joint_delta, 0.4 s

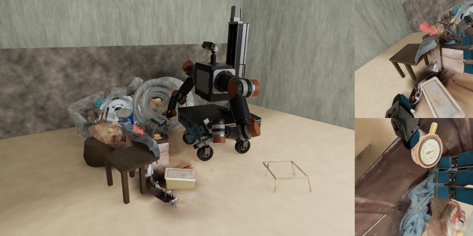R joints 134 -98 -10 32 -88 -40 -41, 483 -46 209, 21 -15 -97, -98 -8 -20, 50, tips -99 -59 140, -111 -129 142, -80 -138 137, -53 -153 133. L joints -93 -52 -124 92 -101 -129 -27, 385 481 368, 93 1 -37, 1 -100 0, 144, tips -104 36 147, -157 205 127, -127 221 126, -95 235 127. Camera 943 1739 1035, -32 -88 -34, -94 34 0

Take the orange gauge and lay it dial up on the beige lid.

R500500500499500500500493t500500500i500500500m505508496r504507497 Lt500500500i500500500
